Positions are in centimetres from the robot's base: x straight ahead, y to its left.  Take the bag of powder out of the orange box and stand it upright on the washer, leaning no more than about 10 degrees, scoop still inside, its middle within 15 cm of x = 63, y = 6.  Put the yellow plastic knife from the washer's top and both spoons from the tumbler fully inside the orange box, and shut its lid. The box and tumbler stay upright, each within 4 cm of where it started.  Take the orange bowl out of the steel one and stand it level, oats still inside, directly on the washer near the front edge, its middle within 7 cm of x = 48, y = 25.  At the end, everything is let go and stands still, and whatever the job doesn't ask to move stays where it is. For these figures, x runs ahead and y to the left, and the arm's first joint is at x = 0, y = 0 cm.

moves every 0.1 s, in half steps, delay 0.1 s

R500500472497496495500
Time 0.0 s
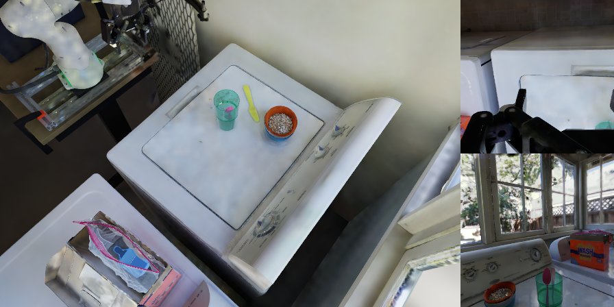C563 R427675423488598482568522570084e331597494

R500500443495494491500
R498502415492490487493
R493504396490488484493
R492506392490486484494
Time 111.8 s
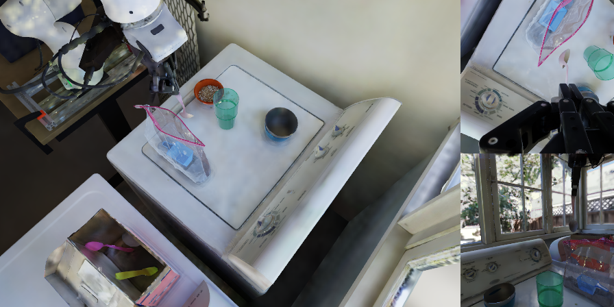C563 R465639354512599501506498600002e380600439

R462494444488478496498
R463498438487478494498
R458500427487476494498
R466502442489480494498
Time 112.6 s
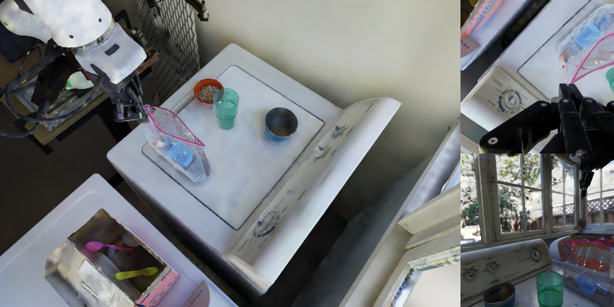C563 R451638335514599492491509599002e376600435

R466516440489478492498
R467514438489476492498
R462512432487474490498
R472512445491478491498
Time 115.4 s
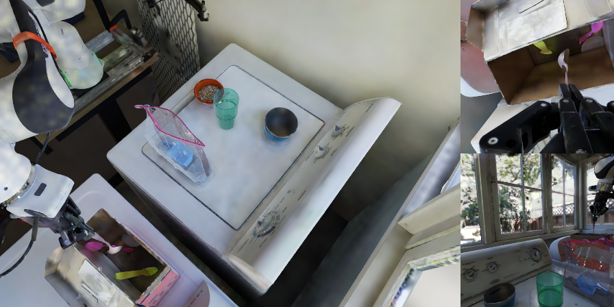C563 R425672288521597485453524585002e374616412

R519576495501494504498
R519580495501496504498
R519580493499496506498
R519582493499496506498
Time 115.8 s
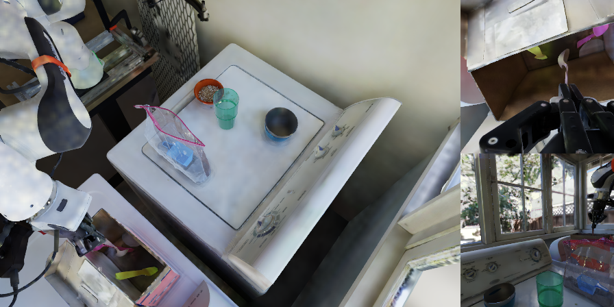C563 R426685287517598488452519585002e376621409

R519576495501496504498
R517566496
R515546496500498502498
R513536496
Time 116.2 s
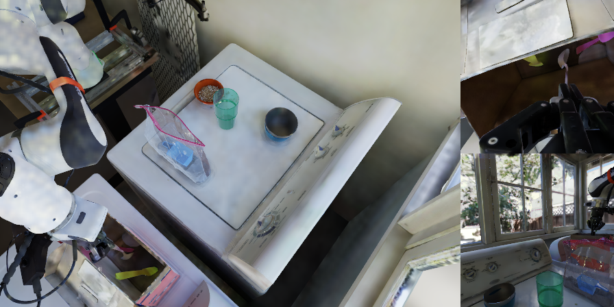C563 R427695286515598490451516585002e378624407

R514530498
R514526498498498502498
R514526498
R514524498
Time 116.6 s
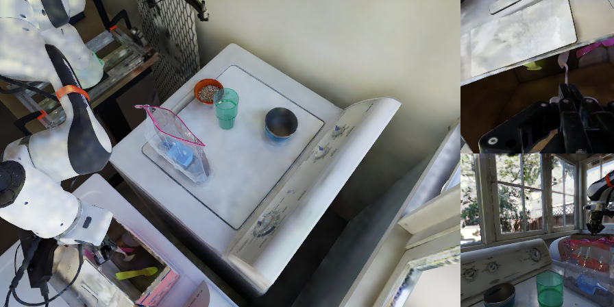C563 R427699286514599491450515585002e378626405

R515522496
R515522496
R514516498
R514512498
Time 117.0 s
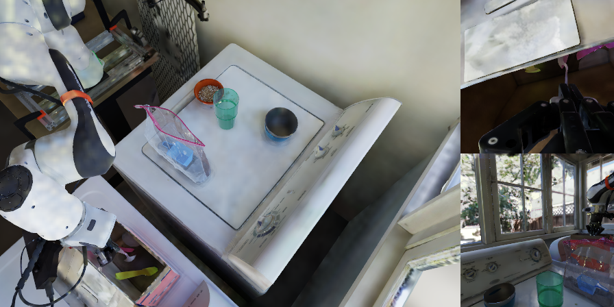C563 R428702286514599491450515585002e379627405

R512510500
R512508500498500500522
R512506500498500500522
R512504500498500500520
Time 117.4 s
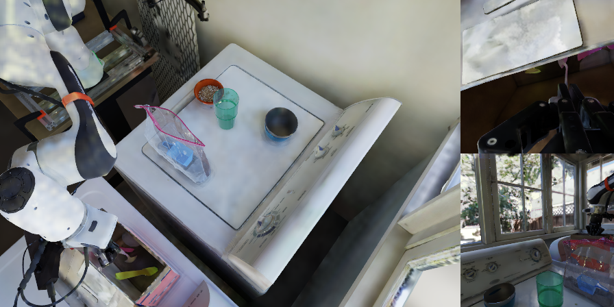C563 R428702286513599491450515585013e379627405

R512504500498500500510
R512504500
R512504500
R508502499
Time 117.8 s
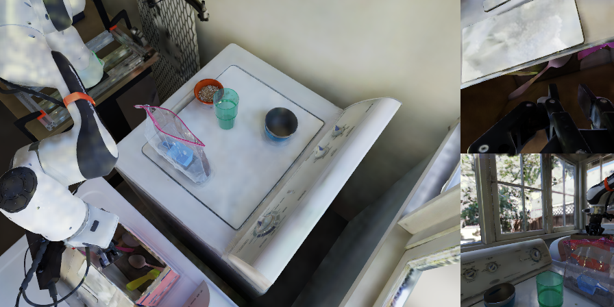C563 R429703286513599490450515585024e379627405

hold
hold
hold
hold
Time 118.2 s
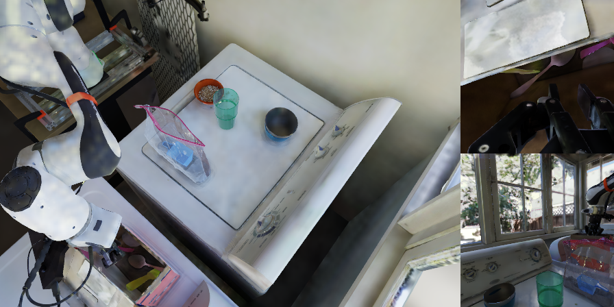C563 R429702285513599489450516585024e379626405

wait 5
R493470505
R489440508
R478396513
R470360522502502498500
R440356525505510491500
R411366525507520483500
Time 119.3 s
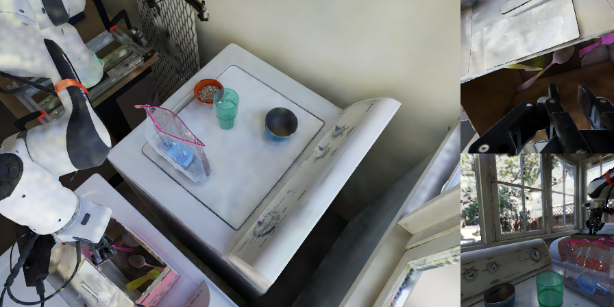C563 R424685285515598487453519586024e375621408

R397410527507526477492
R398452531510528471492
R415482538510526471494
R429510540508528471500
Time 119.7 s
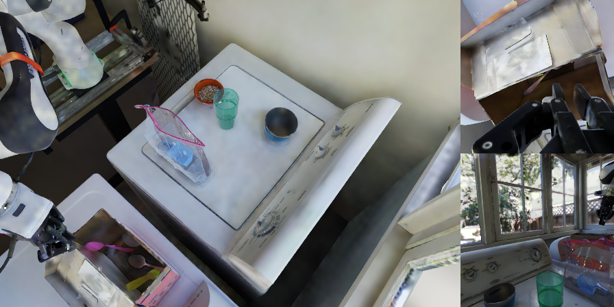C563 R408676285521597486466521592015e369615412

R435526543506530471500
R443532544506528473500
R440538548504530472494
R438538547504534470494
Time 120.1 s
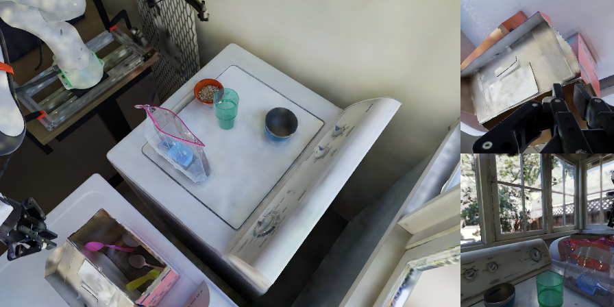C563 R398681287530594485482521596014e363609416

R447532545502530472495
R447534541502534470500
R450534535503536466500
R460534526502540462500
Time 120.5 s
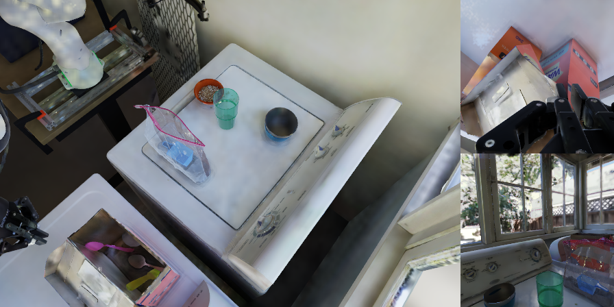C563 R389689290538590480502520598009e359606420

R467532517502540460500
R481528507500540460494
R492522501500538460494
R500520498498538459495
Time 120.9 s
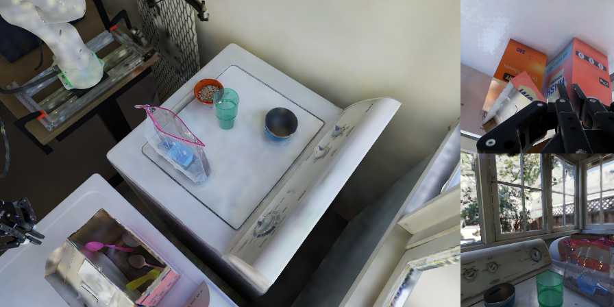C563 R383697290550582471531514594003e356604421

R503518494498538459500
R501520490498538459500
R498522486498538461500
R507538477497530467500
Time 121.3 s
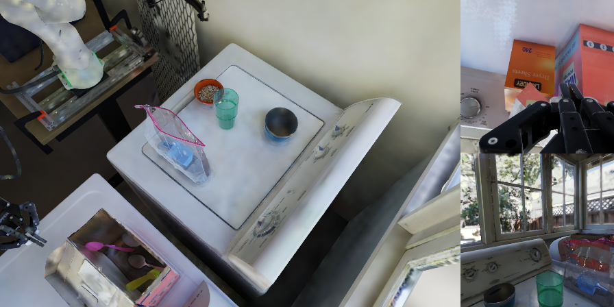C563 R383702289558572461552504585002e355605420

R514550472496522475500
R521554469495514481490
R519546468494510487497
R517534466493506491498
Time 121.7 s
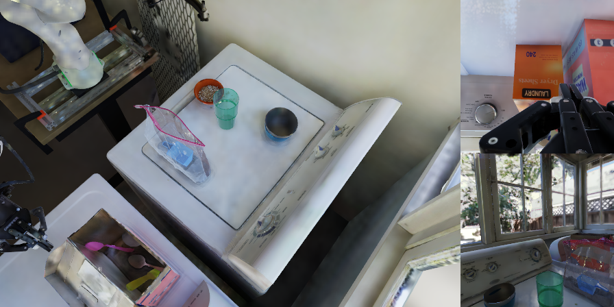C563 R385710288560568457559499581000e355607417

R515520464491504493500
R513512464491502495500
R513506464491500495500
R511504465490500497500
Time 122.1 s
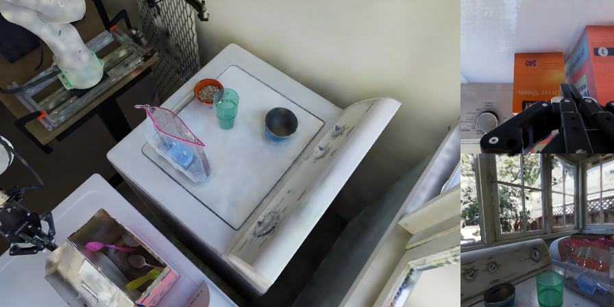C563 R387716287560567456561497579000e356610414

R511504465490498497500
R511504467490498497500
R511506467490500497500
R509502469490500497500
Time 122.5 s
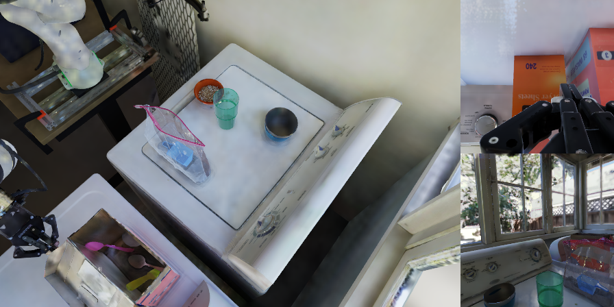C563 R388718286560567456560498580000e356612412

R506496471490500497500
R506492473490500497500
R504488474490500497500
R506488477490500497500
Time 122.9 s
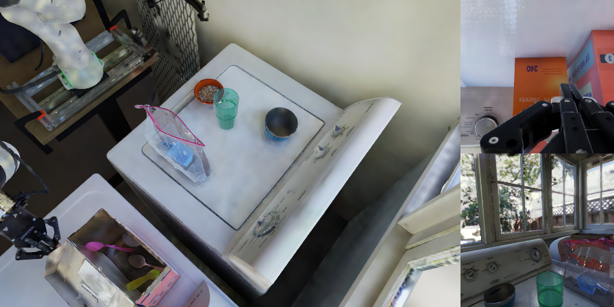C563 R389718284560566455561499579000e356613411

R503490480492498497500
R502496486
R501498492
hold
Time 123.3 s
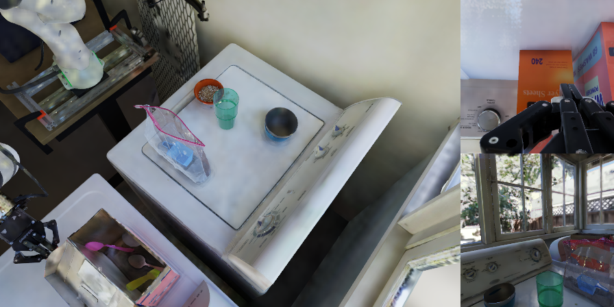C563 R389717282561565454560501580000e356613411

hold
R501498504
R501498504
R501498504
R501498504
R501498504
R501498504
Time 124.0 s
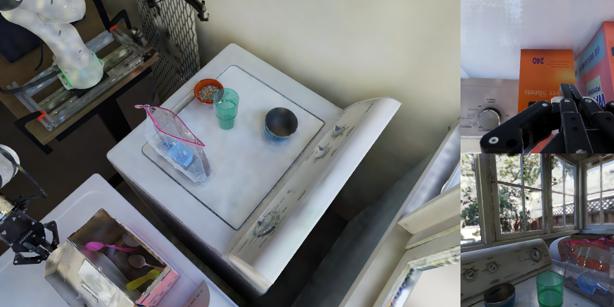C563 R389717282561564454560500580000e356614410

hold
hold
R520506487
R541514472
R548500461
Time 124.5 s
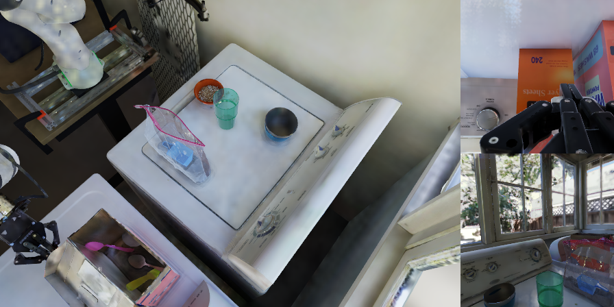C563 R392717281562563454559500581000e357615409

R548490452
R527466455504504503500
R508446463503506505500
R491428468505504505500
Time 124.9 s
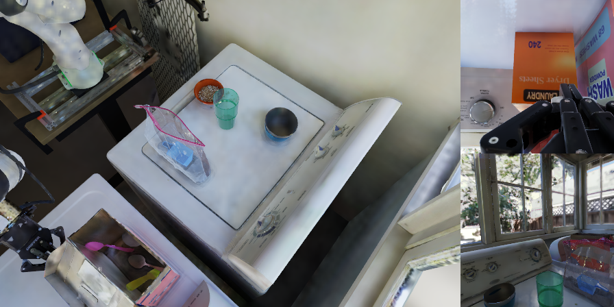C563 R397711275563562454559500581000e357616408

R480414473505504505500
R482396483505502505500
R487384494505502505500
R502382514505502505500
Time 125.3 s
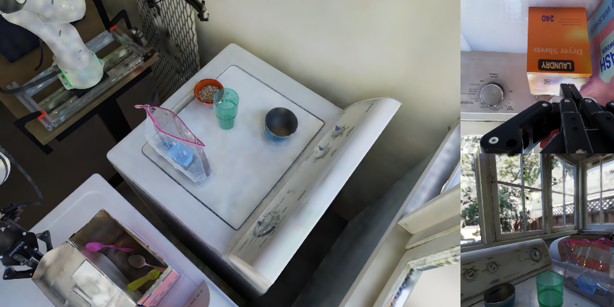C563 R394699271563562453559501580000e357614411

R516384531507502505500
R532398555507502505500
R543412575507504505500
R547442590507504505500
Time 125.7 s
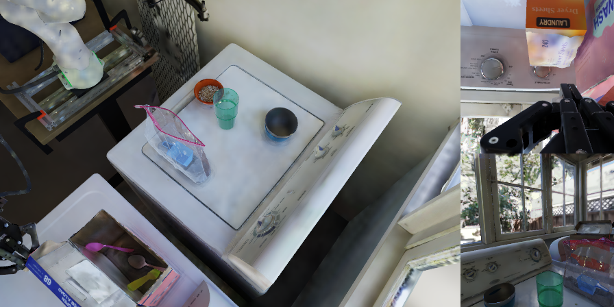C563 R399681274564561453559501581000e358608417

R541468593509504507500
R530488585507506509500
R516500569507506509500
R512508558505508509500
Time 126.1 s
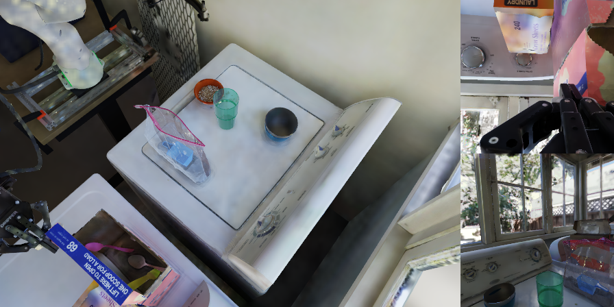C563 R407675284565562455558500582000e359602426

R509510550505508507500
R508510544505508507500
R509508538503508505500
R507506533503508505500
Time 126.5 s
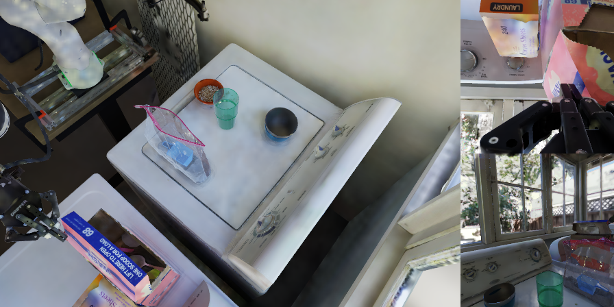C563 R408676289564563455558500582000e360600429

R505504531503508505500
R506504529501508504500
R506502529502508502500
R504502525502508502500
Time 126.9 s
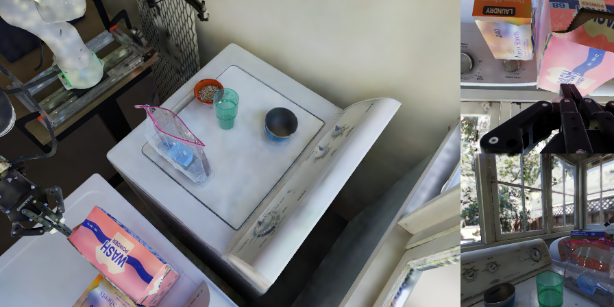C563 R410677291563563455558500582000e360599430

R501500520502508502500
R500498514502508502500
R498496512502508502500
R499496510502508502500
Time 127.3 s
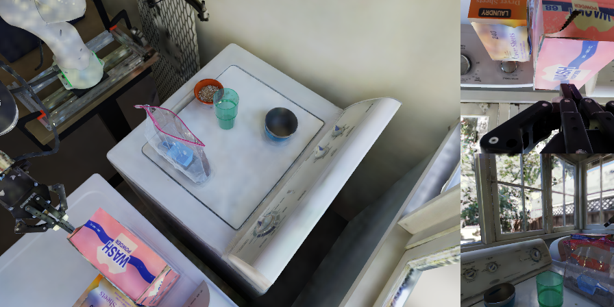C563 R410678292563564456558500582000e360599432

R499498510502508502500
R499498510
R499498510
R495500505
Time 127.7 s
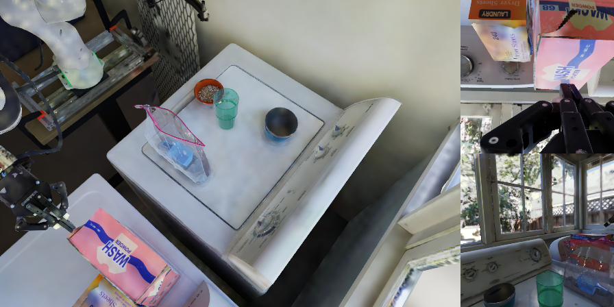C563 R411677293561564454560499580000e360598433

R494500501
R494502499
R496502497
hold
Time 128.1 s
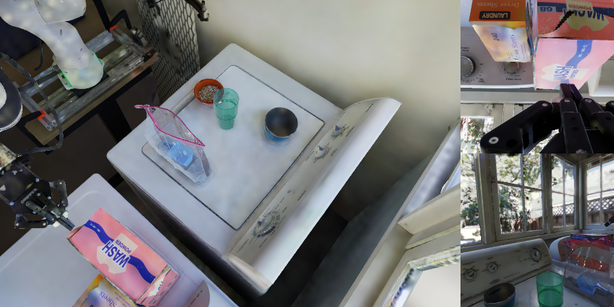C563 R410677294561564453561499579000e360598434

hold
hold
R486490512500498500540
R470476524500498500540
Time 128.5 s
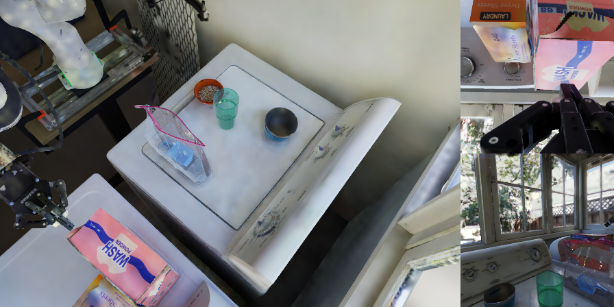C563 R409677294560565453561500579007e360597435

R458464538500498500540
R452456551500498498540
R467464546500498498540
R481478536502496498540
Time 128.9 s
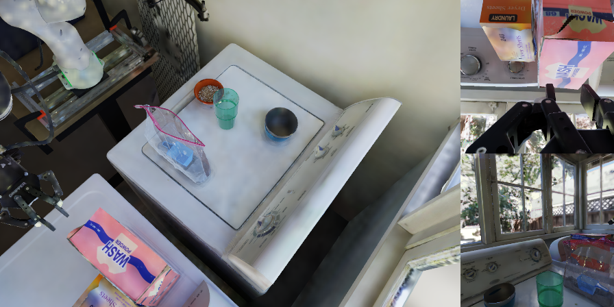C563 R404672297560564452562501579039e359595438

R492492525502496498540
R500500516502496498535
R499502510502496498526
R499500508502496498517
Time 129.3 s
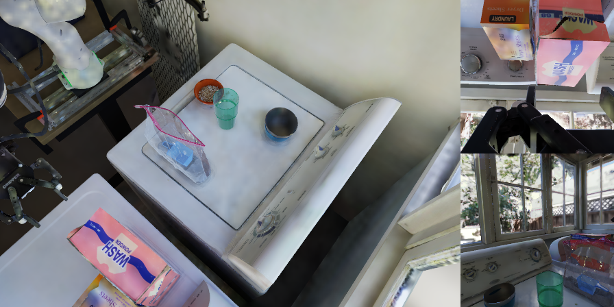C563 R403671300560565453561500579080e358594442

R499498506502496498508
R499496504
R502496500
R504496499
